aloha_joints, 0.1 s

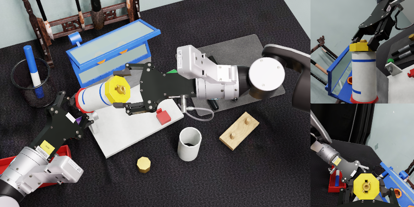R joints 60 46 -81 -88 50 -15 26, 486 11 224, 29 95 -14, 93 -25 28, 51. L joints -67 52 113 -85 -22 -27 27, 528 95 141, 68 -73 -7, -54 -44 -72, 22. Camera 119 59 840, 46 -14 -88, -29 -96 0
[-1.172, 0.909, 1.967, -1.487, -0.382, -0.477, 0.478, 0.32, 1.039, 0.799, -1.405, -1.532, 0.871, -0.266, 0.446, 0.75]

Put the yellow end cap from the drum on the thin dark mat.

[-1.173, 0.909, 1.967, -1.489, -0.380, -0.478, 0.475, 0.00, 0.925, 0.849, -1.353, -1.709, 1.029, -0.134, 0.215, 0.15]
